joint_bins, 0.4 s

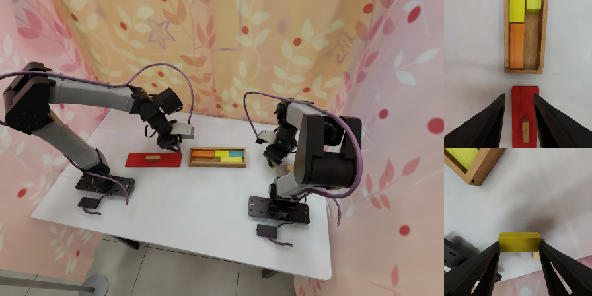R joints 4 73 40 -59 0 -52, 177 -297 67, -1 0 -100, 82 -57 -1, 58. L joints -46 84 48 -39 11 33, 179 79 77, 5 -32 -95, -99 -16 0, 42. Camera -277 -162 707, 60 9 -80, 15 -99 0

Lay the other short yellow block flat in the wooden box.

185 139 136 134 129 216 134 148 101 104 130 141 145 121
